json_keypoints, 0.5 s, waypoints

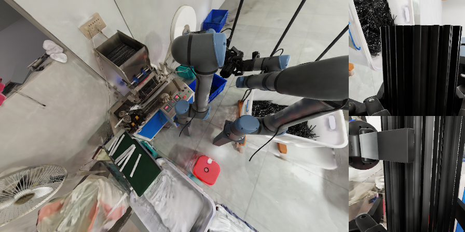R 412 -25 947, 22 87 -44, -11 -42 -90, 88. L 475 -68 945, -24 -87 -44, -11 -42 90, 74. Camera -305 32 1575, 30 29 -91, 36 -92 -18
{"right": {"points": [384.9, -129.6, 999.7, 417.8, -2.4, 995.4, 405.8, -48.1, 898.7]}, "left": {"points": [503.9, 35.7, 997.4, 469.7, -88.1, 987.1, 480.4, -48.3, 902.5]}}

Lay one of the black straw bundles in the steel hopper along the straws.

{"right": {"points": [362.1, -211.0, 1054.5, 395.6, -83.9, 1049.9, 383.2, -129.6, 953.5]}, "left": {"points": [504.2, 35.7, 997.8, 472.2, -79.6, 969.3, 478.4, -56.9, 921.1]}}
